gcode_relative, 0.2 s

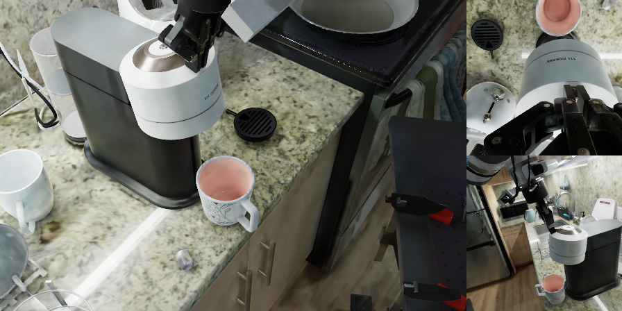R 542 -56 335, 18 -13 -98, 50 87 -2, 9. Camera 425 450 744, 9 -64 -76, -99 -13 0

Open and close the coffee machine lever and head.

G91 G1 X-1.6 Y0.4 Z-19.2 A-3.1 B-5.1 C0.2 S0.4
